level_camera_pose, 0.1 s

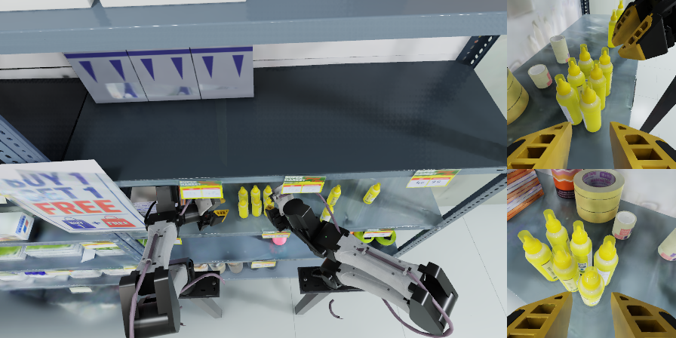R 60 862 395, -46 54 71, 84 -1 55, 31. L -104 852 386, 86 36 37, 38 5 -93, 31. Camera 984, -1 85 52, 100 1 0
R515715349454554571584499555031 L474713346586536537538505407031

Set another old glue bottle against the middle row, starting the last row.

R523712348454549574585501553031 L478712348587532538538506408031
